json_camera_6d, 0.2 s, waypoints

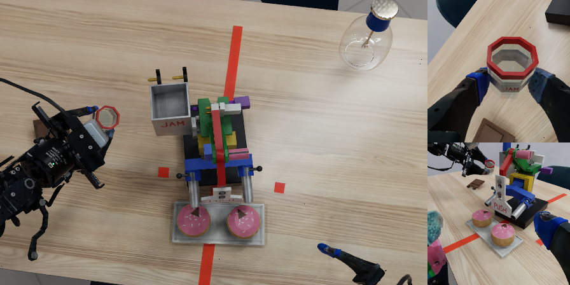R 125 187 714, -73 -65 20, 68 -69 24, 90. L -189 -38 843, 49 -55 68, 55 79 25, 38. Camera 895, 0 -32 -95
{"right": {"position": [0.125, 0.187, 0.714], "rotation": [0.025, -0.312, -0.950, 0.682, -0.690, 0.244], "gripper": 0.090}, "left": {"position": [-0.189, -0.038, 0.843], "rotation": [0.677, -0.250, -0.692, 0.552, 0.794, 0.254], "gripper": 0.038}}

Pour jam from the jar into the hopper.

{"right": {"position": [0.125, 0.187, 0.714], "rotation": [0.027, -0.311, -0.950, 0.682, -0.689, 0.245], "gripper": 0.091}, "left": {"position": [-0.197, -0.015, 0.859], "rotation": [0.555, -0.371, -0.744, 0.664, 0.737, 0.128], "gripper": 0.024}}
